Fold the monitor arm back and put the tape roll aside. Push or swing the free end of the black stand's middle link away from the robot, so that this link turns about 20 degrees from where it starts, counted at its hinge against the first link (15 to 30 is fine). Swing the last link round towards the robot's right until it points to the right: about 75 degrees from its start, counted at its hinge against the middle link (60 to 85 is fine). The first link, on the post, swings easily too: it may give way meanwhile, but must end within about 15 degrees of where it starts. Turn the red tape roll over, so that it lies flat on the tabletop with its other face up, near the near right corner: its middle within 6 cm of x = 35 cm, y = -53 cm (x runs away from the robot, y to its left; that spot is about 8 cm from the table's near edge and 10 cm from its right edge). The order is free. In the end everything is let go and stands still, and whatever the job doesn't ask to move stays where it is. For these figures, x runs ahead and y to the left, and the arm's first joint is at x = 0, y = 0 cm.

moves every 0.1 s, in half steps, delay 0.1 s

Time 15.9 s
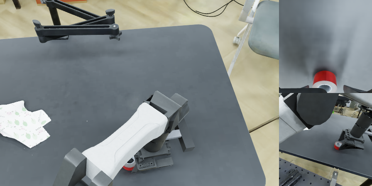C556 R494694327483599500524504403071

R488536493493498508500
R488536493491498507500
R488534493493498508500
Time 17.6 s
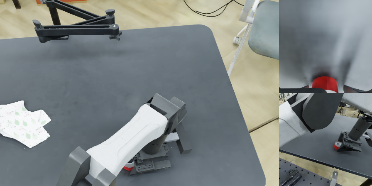C556 R493698326480598496525501403071

R501502498500502500460
R501502498500500500460
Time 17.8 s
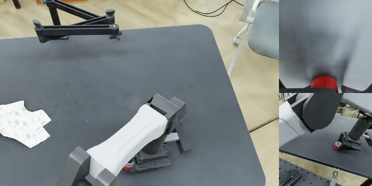C556 R493698326480598496525501403055

R501502498500500500460
R501502498500500500460
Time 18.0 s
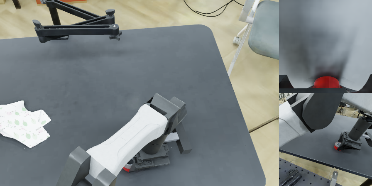C556 R493698326480598496525501403048

R501502498500500500460
R517474517512500479490
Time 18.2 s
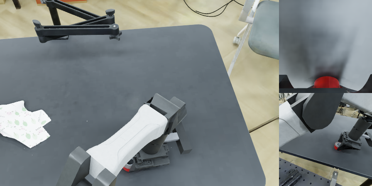C556 R493698326480598496525501403048

R535446537523500457490
R537426538528496440490
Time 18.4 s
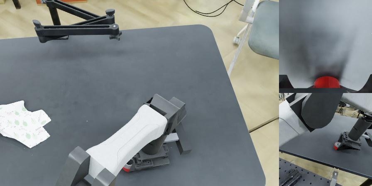C556 R493698326482598496525501403048

R539406543533490425490
R534394539537484420490
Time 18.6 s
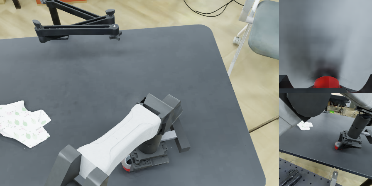C556 R493696326493600499527501404048

R537394538541478417490
R541408533543474418490
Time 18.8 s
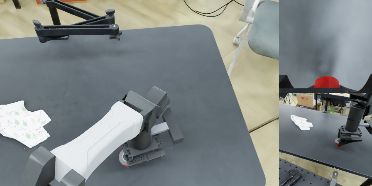C556 R492689327509599506532503405048

R543418527542472420490
R543430521542470424490
